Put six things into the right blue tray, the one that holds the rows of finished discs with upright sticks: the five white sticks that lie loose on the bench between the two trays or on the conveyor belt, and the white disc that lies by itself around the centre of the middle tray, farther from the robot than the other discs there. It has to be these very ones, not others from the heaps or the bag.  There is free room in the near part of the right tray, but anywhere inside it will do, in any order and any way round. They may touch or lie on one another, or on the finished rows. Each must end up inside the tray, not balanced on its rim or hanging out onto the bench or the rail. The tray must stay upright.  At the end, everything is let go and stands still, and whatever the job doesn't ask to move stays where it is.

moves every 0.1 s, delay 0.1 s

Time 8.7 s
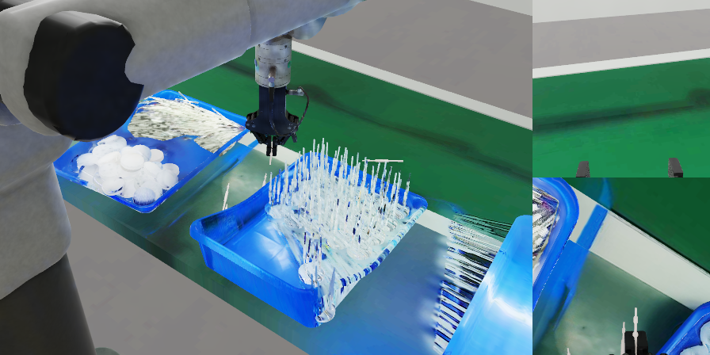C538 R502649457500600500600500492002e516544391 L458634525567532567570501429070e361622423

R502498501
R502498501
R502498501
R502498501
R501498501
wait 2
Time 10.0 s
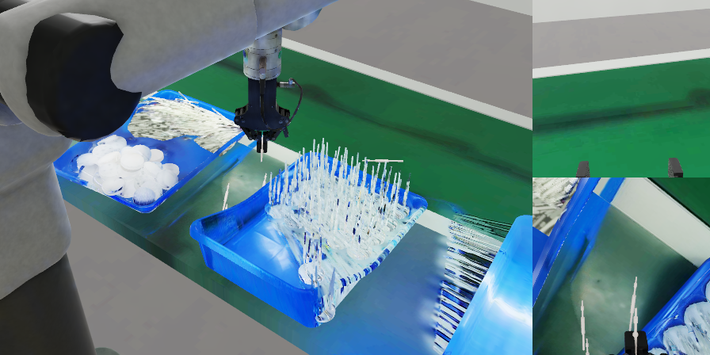C538 R497640447500600500600500498002e521535383 L458634525567532567570501429070e361622423

R490494479500496500499
R494499477500496500499
R493503470500495499499
R491505463499495500499e508494482
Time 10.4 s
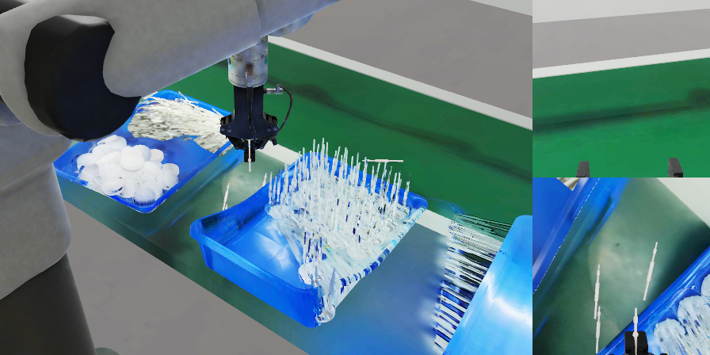C538 R492638437500600500600500505002e524532377 L458634525567532567570501429070e361622423

R494503476500497500499
R500507477500497500499
R505513471500495500499
R504517464499495501499
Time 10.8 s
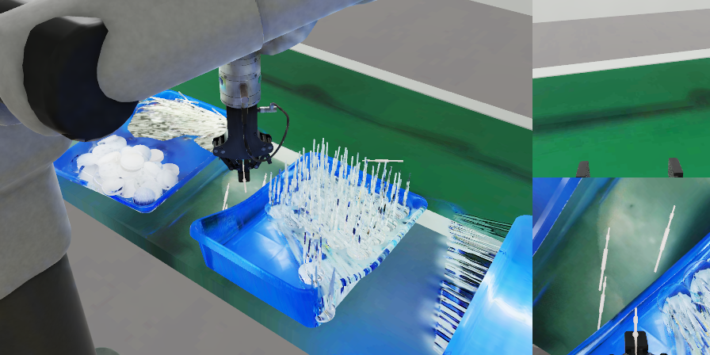C538 R491640426501600501599499511002e526531371 L458634525567532567570501429070e361622423

R501512475499497501499
R505515479499497501499
R510519479499497501499
R509521475498498501499
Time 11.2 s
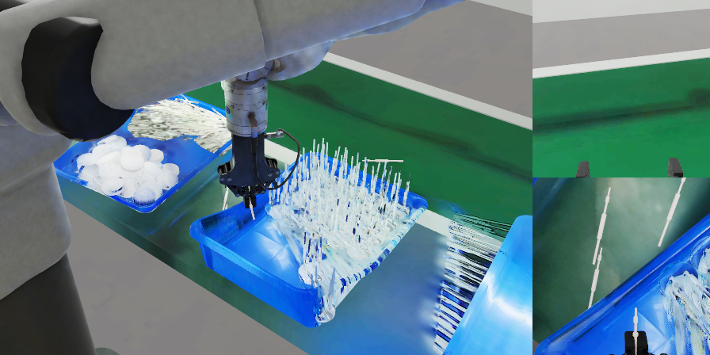C538 R494646417501600502598499518002e530534363 L458634525567532567570501429070e361622423

R507517481499498501499e507517483
R504512486e505514487
R501511491499500501499
R501511494
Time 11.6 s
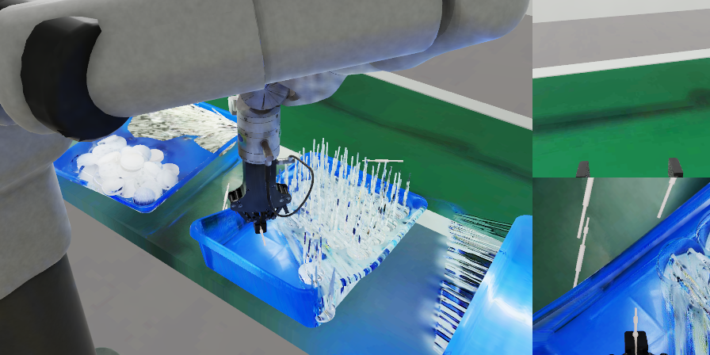C538 R497651411501600501598499520002e532539358 L458634525567532567570501429070e361622423

R502511494499499501499
R502510495
R503509495
R502509495
